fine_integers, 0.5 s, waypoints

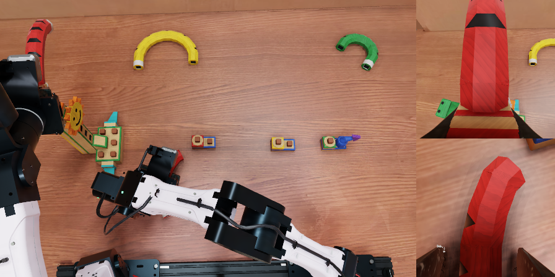R 240 145 22, 50 -16 -85, -32 -95 -1, 55. L 312 326 353, 79 17 -58, 11 -98 -14, 31. Camera 19 24 908, 34 1 -94, -2 -100 -1
23960,14463,2180,29050,-4872,8247,5518,31199,32598,35318,-26472,-485,-13308,3078

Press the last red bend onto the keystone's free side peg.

23630,14462,1577,29108,-4832,7824,5410,31199,32598,35318,-26453,-493,-13318,0
